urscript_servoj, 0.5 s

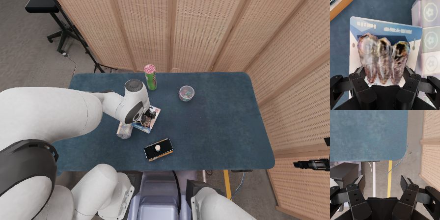R joints -27 -36 -22 -149 -14 115 -92, 229 -536 304, 0 0 -100, 14 -99 0, 64. L joints 60 5 -70 -152 12 152 124, 407 167 92, -2 1 -100, 16 99 0, 67. Camera 149 0 854, 38 6 -92, 15 -99 -1
servoj([-0.4721, -0.6221, -0.3837, -2.6025, -0.2470, 2.0063, -1.6055]) # right
rq_move(64) # right
servoj([1.0524, 0.0953, -1.2257, -2.6544, 0.2023, 2.6538, 2.1692]) # left
rq_move(53) # left

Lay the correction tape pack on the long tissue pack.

rq_move(65) # right
servoj([1.1765, 0.0302, -1.2026, -2.6563, 0.0734, 2.6658, 2.2979]) # left
rq_move(173) # left
